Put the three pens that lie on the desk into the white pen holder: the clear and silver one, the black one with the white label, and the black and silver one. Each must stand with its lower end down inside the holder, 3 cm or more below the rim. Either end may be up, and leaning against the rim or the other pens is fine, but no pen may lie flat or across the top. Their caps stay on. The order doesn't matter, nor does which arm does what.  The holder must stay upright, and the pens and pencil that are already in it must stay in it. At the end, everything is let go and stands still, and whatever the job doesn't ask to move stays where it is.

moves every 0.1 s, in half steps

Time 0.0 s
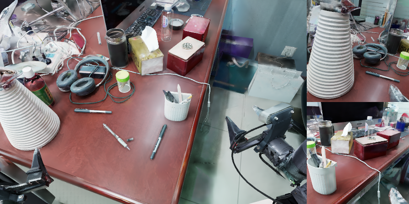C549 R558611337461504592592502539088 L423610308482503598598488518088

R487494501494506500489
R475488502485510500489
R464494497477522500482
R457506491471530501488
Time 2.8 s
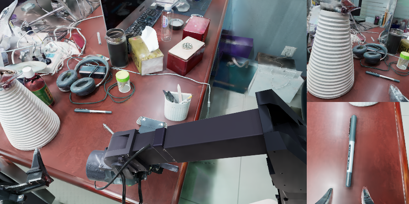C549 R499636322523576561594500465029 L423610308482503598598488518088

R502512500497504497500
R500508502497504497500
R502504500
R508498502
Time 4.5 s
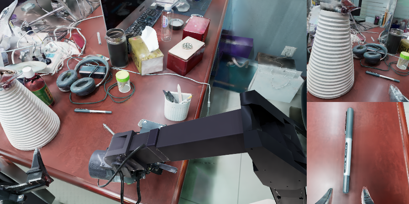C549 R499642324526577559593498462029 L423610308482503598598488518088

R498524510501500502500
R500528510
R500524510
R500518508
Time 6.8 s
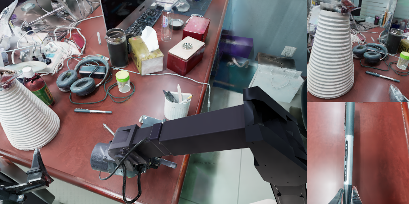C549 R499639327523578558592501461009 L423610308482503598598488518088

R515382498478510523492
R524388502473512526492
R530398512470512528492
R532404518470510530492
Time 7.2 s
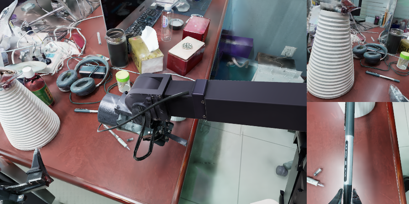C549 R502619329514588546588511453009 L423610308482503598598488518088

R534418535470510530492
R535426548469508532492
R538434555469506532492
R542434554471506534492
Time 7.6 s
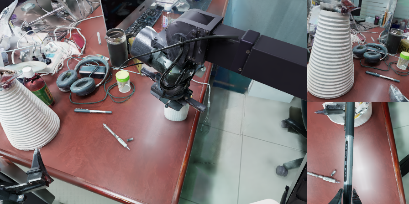C549 R511603341497596527579519441009 L423610308482503598598488518088

R541440549471506534492
R542446546471506534492
R532468539472502528492
R519484530478500523492
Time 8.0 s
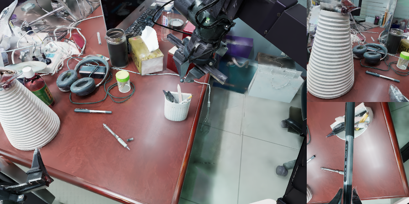C549 R520594352480597513570523432009 L423610308482503598598488518088

R509490523483500518492
R504488517487498517492
R500492506493498513492
R500494506493498511492
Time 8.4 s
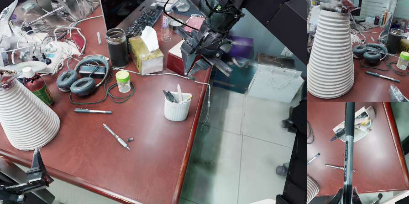C549 R522593356473596507567524430009 L423610308482503598598488518088

R500494508494498509492
R498494510493498511492
R500494508494500509492
R498492508495500511492
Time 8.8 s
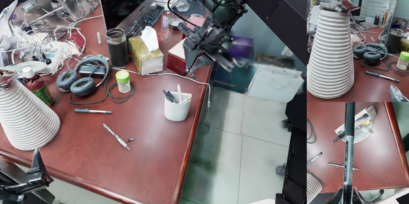C549 R524592358470595504566524428009 L423610308482503598598488518088

R498492508495498511492
R498494508496498509492
R494498500496498507492
R491498496497498505492
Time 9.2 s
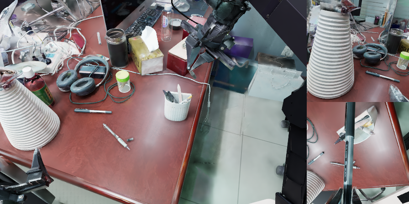C549 R524592359468595503565524428009 L423610308482503598598488518088

R491496496
R493496496
R492496498
R494498499
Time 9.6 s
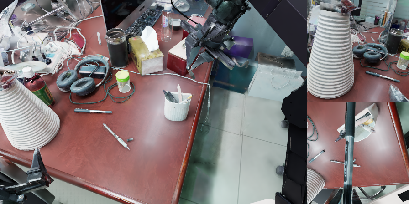C549 R524591359466594502565524428009 L423610308482503598598488518088

R496498499
hold
hold
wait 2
R500498500496502507492
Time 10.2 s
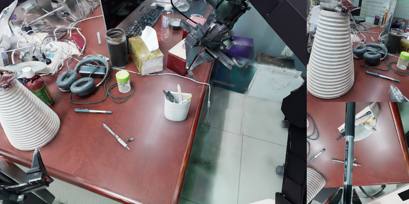C549 R523591359465594501565525428009 L423610308482503598598488518088

R500496498490506514492
R501490496484510523492
R501484494480512530492
R500480494479514534492
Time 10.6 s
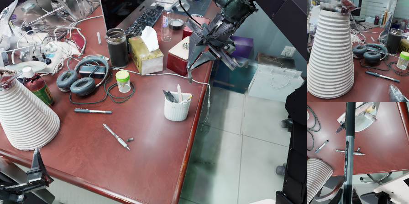C549 R524591359455589495558525423009 L423610308482503598598488518088

R499478496477514533492
R497476495477514535492
R499478496475514535492
R499480498475514535492
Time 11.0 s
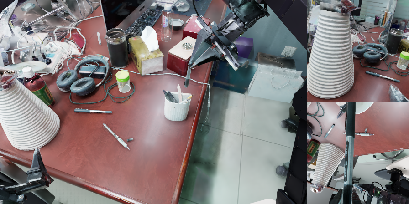C549 R524588358434574487544523413009 L423610308482503598598488518088

R496478499477512535492
R493486496477512533492
R491492496480512532492
R488508499485512527492
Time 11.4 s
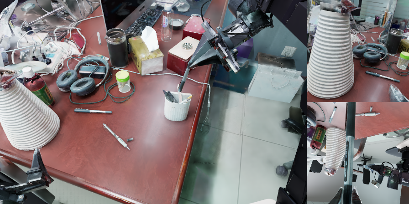C549 R524587358422560483534518408009 L423610308482503598598488518088

R487522503490510522492
R488530505495506513492
R490528508500502506492
R490526506
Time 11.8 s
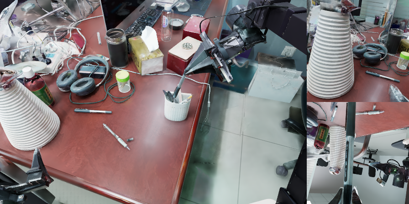C549 R522594359417553484529516406009 L423610308482503598598488518088

R488528505
R490534506
R488536505
R488540507
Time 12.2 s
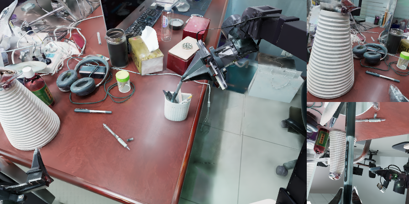C549 R521601360417553484529517406009 L423610308482503598598488518088

R488542507
R490530506
R493526504
R493524504
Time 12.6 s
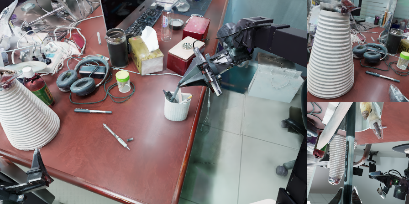C549 R520609361417553485529518406009 L423610308482503598598488518088

R493526504
R493522504
R493518502
R496514501
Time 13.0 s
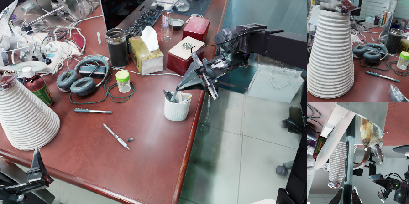C549 R519613362417553485529518406009 L423610308482503598598488518088

R496514501
R496514501
R495516503
R496510501
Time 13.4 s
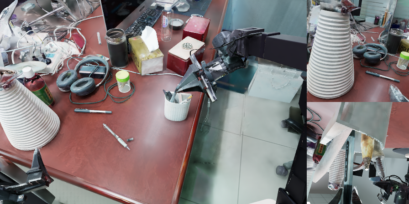C549 R518615362416553485529518406009 L423610308482503598598488518088

R498504500498500501516
R499500498496500501516
R499500498496502501513
hold
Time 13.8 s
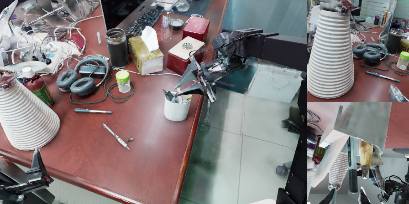C549 R518616362417553484529517406024 L423610308482503598598488518088

hold
R499496498
R499496498
hold
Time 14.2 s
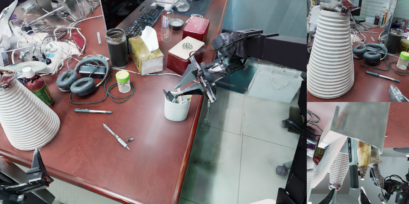C549 R518616362416552484528516405024 L423610308482503598598488518088

hold
hold
hold
hold
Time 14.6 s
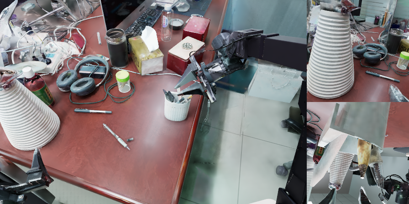C549 R518616362416552484528517405024 L423610308482503598598488518088

R511474505
R522450510501500496500
R493450519497506487500
R461468523493512478500
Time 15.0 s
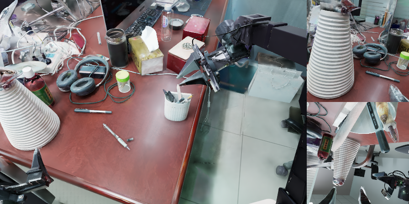C549 R517607365418555486527517405024 L423610308482503598598488518088

R447484524492512473500
R442498525492512475500
R440510526492514475500
R435516529492514475500
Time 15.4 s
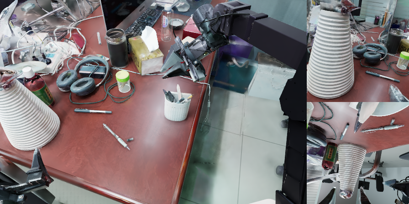C549 R505605369425565489523510403024 L423610308482503598598488518088

R453512521494510482500
R456516518494512484500
R448520518495514480500
R433524520497514479500
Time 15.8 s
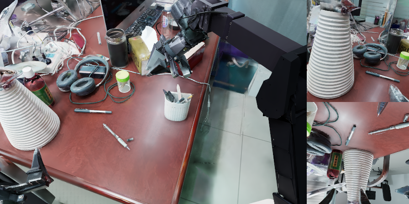C549 R496606372430571491519506402024 L423610308482503598598488518088

R451520508496510483500
R460530504496512484500
R454538503496514483500
R441544504499516481500
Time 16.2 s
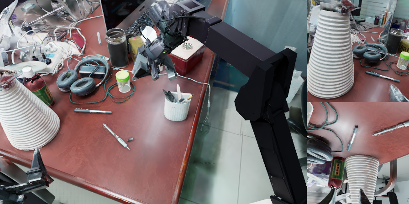C549 R483610372437577493514502401024 L423610308482503598598488518088

R453534497500510485500
R462536495499512487500
R460544496500516485500
R450554494500518484500
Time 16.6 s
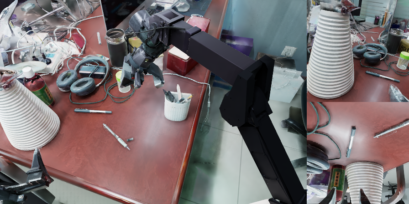C549 R474617369442582495508499400024 L423610308482503598598488518088

R461542492501512488500
R466540496502512490505
R471542501502514490505
R471550499502514490500
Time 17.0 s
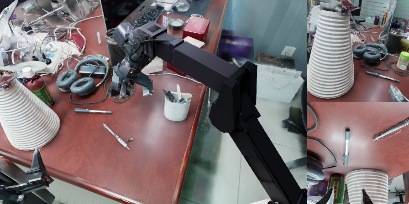C549 R467623367446584498502499400028 L423610308482503598598488518088

R473546493500510490500
R483526502501508494500
R492524508503506495500
R496524509503506495500
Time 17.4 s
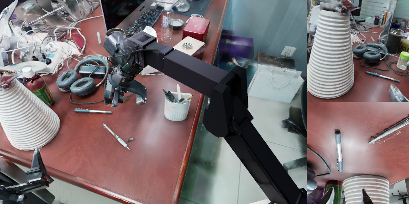C549 R462629364449586498499498400028 L423610308482503598598488518088

R495526511503506495500
R498528510501506494500
R496524507503504497500
R494520507505504497500
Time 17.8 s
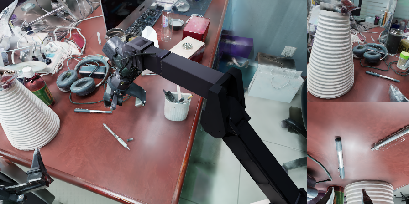C549 R461633364450587499497497400028 L423610308482503598598488518088

R494520507503504497500
R496514507503504497500
R500514508503504497500
R502510509505502497500
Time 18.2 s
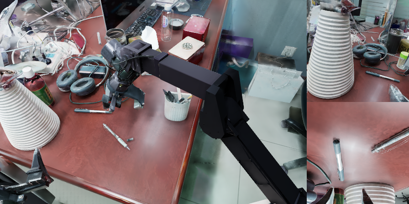C549 R461635364450587499496497400028 L423610308482503598598488518088

R502506509
R502504507
R502502507
R502502509
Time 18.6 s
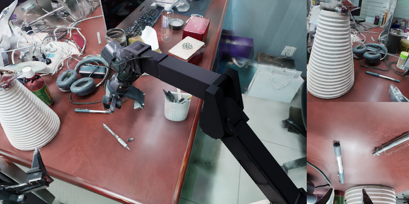C549 R461636365451587500496498400028 L423610308482503598598488518088

R502498507
R501498504
hold
hold
